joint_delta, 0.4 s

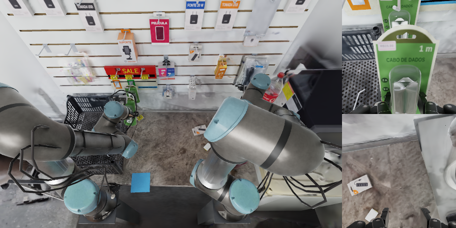R joints 58 -90 129 -134 -88 -202, 439 -410 291, 9 -1 -100, -18 -98 0, 52. L joints 54 -83 145 -175 -73 -211, 470 219 251, 48 1 -88, -4 -100 -3, 43. Camera -128 -32 1162, 55 0 -83, 0 -100 0

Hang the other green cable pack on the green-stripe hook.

R500500500500500500499 L513498504484496490459
